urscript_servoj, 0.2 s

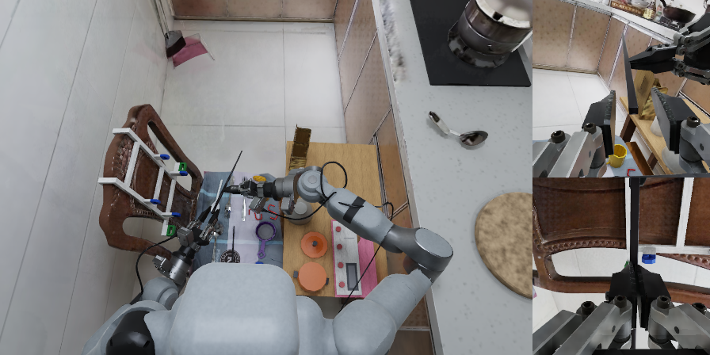R joints -5 46 -48 97 -30 32 -12, 442 116 375, 9 94 -34, 4 34 94, 5. L joints 108 -46 -21 -128 -44 -16 -3, 369 149 370, 91 -41 -11, -35 -87 35, 28. Camera 28 -34 1420, 41 2 -91, 5 -100 1
servoj([-0.0921, 0.8105, -0.8318, 1.6958, -0.5167, 0.5562, -0.2100]) # right
rq_move(241) # right
servoj([1.8877, -0.7946, -0.3726, -2.2425, -0.7720, -0.2875, -0.0448]) # left
rq_move(183) # left

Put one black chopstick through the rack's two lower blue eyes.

rq_move(255) # right
servoj([1.8509, -0.8071, -0.3534, -2.2328, -0.7694, -0.2680, -0.0541]) # left
rq_move(184) # left
